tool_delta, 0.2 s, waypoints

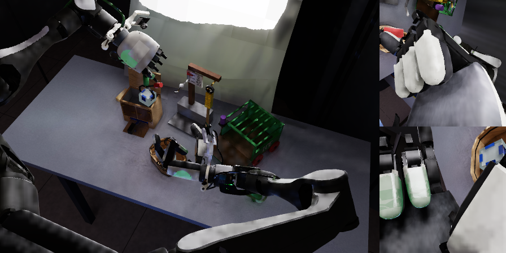R -46 719 564, -31 5 95, 95 0 31, 90, tips 27 131 77, 29 17 88, 26 77 6, 42 73 -5, 58 70 -17. L -134 642 734, -6 99 14, 81 13 -57, 25, tips 19 -94 72, 21 -47 86, 10 -74 11, 26 -74 1, 43 -74 -10. Camera 880, 0 77 63, 100 0 0

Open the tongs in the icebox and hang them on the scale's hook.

R513476549498503504505t500500500i500500500 L500460509501500497475t500500500
